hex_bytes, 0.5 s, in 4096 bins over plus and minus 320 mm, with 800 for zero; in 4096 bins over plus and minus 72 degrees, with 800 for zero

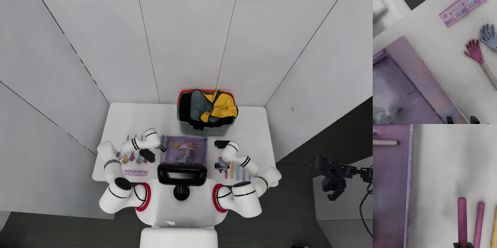R 217 1208 317, 0 100 -1, 100 0 -1, 11. L -155 1181 441, 2 98 19, -79 -10 60, 28. Camera 1292, 0 89 46, 100 0 0

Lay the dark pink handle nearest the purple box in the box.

97F5E47CD802803378FFF9BD9978D87FB7E34818D9
